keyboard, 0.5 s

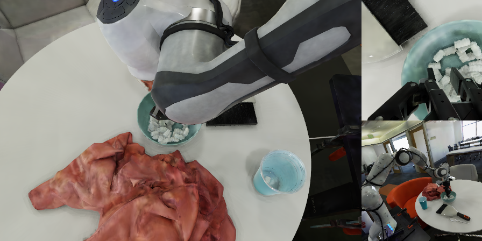R -1 533 302, 23 97 10, -58 22 -78, 28. Camera 606, 0 89 45, 100 0 0

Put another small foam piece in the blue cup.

> d5 f25 w3 q1 l1
